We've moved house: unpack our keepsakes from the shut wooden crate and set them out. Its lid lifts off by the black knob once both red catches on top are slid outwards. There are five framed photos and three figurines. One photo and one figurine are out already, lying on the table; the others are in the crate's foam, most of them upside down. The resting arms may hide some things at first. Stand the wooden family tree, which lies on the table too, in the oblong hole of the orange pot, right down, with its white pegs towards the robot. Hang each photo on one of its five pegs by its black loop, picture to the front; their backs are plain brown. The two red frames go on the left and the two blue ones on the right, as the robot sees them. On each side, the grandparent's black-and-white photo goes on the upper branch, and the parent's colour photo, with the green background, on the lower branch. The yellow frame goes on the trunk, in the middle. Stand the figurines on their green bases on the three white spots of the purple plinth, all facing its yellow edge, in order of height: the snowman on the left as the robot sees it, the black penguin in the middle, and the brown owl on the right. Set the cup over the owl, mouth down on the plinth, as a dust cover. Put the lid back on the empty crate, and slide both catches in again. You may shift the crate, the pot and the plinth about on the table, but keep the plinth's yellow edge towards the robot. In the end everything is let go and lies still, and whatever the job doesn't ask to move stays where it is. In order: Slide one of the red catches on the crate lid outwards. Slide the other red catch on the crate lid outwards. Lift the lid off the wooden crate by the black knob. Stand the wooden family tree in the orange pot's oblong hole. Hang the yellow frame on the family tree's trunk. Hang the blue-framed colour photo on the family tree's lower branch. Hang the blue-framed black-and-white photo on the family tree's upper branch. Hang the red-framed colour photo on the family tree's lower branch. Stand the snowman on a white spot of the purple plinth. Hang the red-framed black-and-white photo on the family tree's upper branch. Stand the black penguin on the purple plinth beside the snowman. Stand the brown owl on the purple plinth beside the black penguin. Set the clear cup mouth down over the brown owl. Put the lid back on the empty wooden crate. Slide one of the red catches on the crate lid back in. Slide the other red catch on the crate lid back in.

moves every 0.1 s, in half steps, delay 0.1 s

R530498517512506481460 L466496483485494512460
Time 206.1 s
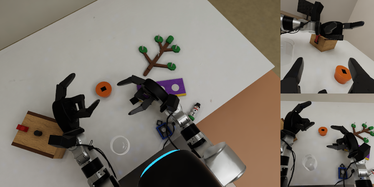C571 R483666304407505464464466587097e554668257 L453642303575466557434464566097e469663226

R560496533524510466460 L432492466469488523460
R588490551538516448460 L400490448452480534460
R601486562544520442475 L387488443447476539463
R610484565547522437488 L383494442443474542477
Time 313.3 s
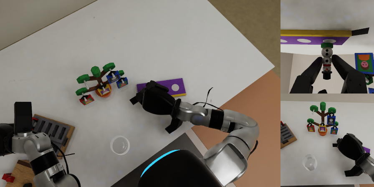C571 R505679318489552585401503486020e577649274 L395669278510594531404501529024e446634231

R491486499504498505500 L500500500500500500506
R492488497 L500500500500500500505
R494492498 L500500500500500500505
R496494500 L500500500500500500506
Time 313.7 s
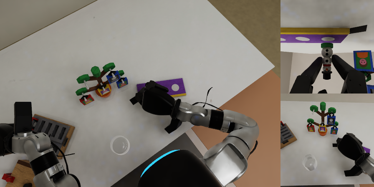C571 R504677317488550585401501485020e576649274 L395669278510595531404501529024e446634231

L502500501500500500506
L500500500500500500505
L502500501500500500505
R500504500 L500500500500500500506
R502512501 L500500500500500500506
R502516501 L500500500500500500505
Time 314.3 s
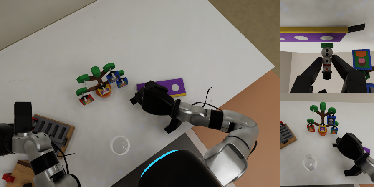C571 R503677317487550586401500485020e576649274 L395669278510595531404501529024e446634231

R504518500 L500500500500500500505
R504522498 L500500500500500500506
R504524498 L500500500500500500506
R506526499e497498505 L500500500500500500505
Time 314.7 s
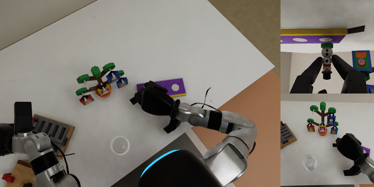C571 R503679318487549586401500485020e576650274 L395669278510595531404501529024e446634231

R506520499e499492509 L500500500500500500505
R504516498 L500500500500500500506
R504512498 L500500500500500500506
R506510499 L500500500500500500505
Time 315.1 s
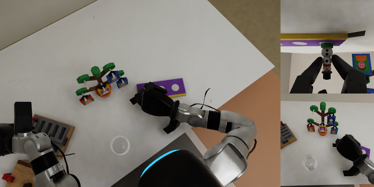C571 R503680318487549586401500485020e575650275 L395669278510595531404501529025e446634231

R504508500 L500500500500500500505
R504508500 L500500500500500500506
R504508500 L500500500500500500506
R504506500 L500500500500500500505
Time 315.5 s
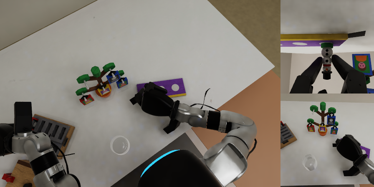C571 R503680318486549586401499485020e575650275 L395669278510595531404501529025e446634231

R503506499 L500500500500500500505
R503506499 L500500500500500500506
R503506499 L500500500500500500506
R503506499 L500500500500500500505
R503504499 L500500500500500500505
R503504499 L500500500500500500506
R503504499 L500500500500500500506
R501504498 L500500500500500500505
R501504498 L500500500500500500505
R500500500 L500500500500500500506
L500500500500500500506
L500500500500500500505
